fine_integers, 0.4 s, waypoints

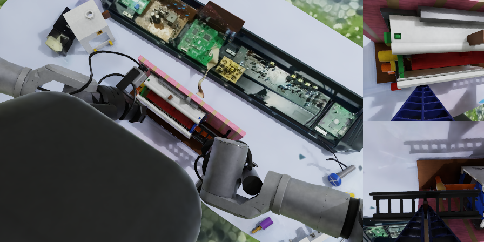R 265 -133 138, 19 -1 -98, 8 100 1, 8. L 258 131 93, 41 -28 -87, -13 -96 25, 0. Camera 145 -71 989, 15 10 -98, 54 -84 0
26528,-13329,13786,1134,29477,-5,778,25790,13062,9337,27934,-1117,6236,0

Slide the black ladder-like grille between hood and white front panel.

26538,-13327,13794,1141,29476,5,0,26419,12890,9530,27892,-1101,6291,0
